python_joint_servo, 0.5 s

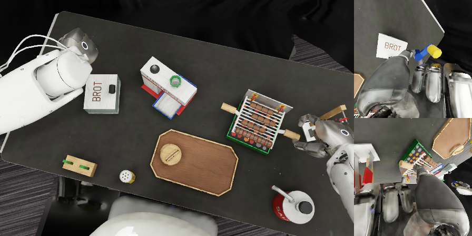R joints 101 -58 -36 85 -73 5 -6, 539 -254 138, 4 34 -94, -99 11 0, 42, tips -45 -75 202, -41 -125 201, -17 -80 100, 3 -81 93, 21 -87 83. L joints 95 -65 -22 90 -124 29 -12, 532 431 200, 11 56 -82, 99 -12 5, 21, tips -33 88 196, -33 119 197, -12 80 100, 7 81 93, 26 87 83. Camera 251 30 972, 25 9 -96, 33 -95 0
right.servo_j([1.771, -1.007, -0.629, 1.475, -1.274, 0.080, -0.103])
right.gripper.move(0.042)
right.move_thumb(-0.045, -0.075, 0.202)
right.move_index(-0.041, -0.125, 0.201)
right.move_middle(-0.017, -0.080, 0.100)
right.move_ring(0.003, -0.081, 0.093)
right.move_little(0.021, -0.087, 0.083)
left.servo_j([1.653, -1.133, -0.392, 1.570, -2.161, 0.513, -0.215])
left.gripper.move(0.021)
left.move_thumb(-0.033, 0.088, 0.196)
left.move_index(-0.033, 0.119, 0.197)
left.move_middle(-0.012, 0.080, 0.100)
left.move_ring(0.007, 0.081, 0.093)
left.move_little(0.026, 0.087, 0.083)

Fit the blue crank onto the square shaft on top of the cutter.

right.gripper.move(0.044)
right.move_thumb(-0.044, -0.076, 0.201)
left.servo_j([1.426, -0.752, -0.045, 1.362, -2.145, 0.566, -0.110])
left.gripper.move(0.000)
left.move_index(-0.033, 0.118, 0.197)
left.move_ring(0.008, 0.081, 0.094)
